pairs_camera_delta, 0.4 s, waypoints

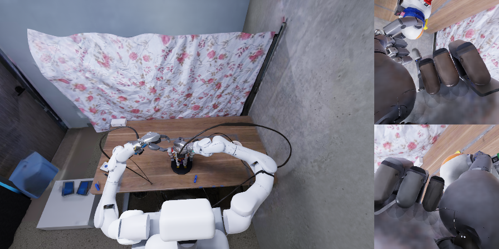R -40 135 1143, -2 -28 96, 100 -1 2, 67, tips -53 -118 238, -56 -200 244, -20 -140 138, -1 -142 133, 16 -149 128. L -131 139 1061, 58 54 61, 21 -83 52, 46, tips -89 135 214, -89 194 219, -43 152 124, -25 150 119, -8 162 111. Camera 1284, 1 -65 -76

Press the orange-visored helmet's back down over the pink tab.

R: position x=-2 y=-1 z=+3 rotation rx=-1.0 ry=+0.1 rz=+0.0 grip=-42 thumb thumb_x=+0 thumb_y=+0 thumb_z=+0 | L: rotation rx=+0.0 ry=-0.1 rz=+0.0 grip=+1 thumb thumb_x=+0 thumb_y=+1 thumb_z=+0 index index_x=+0 index_y=-1 index_z=+0 middle middle_x=+0 middle_y=+0 middle_z=+0
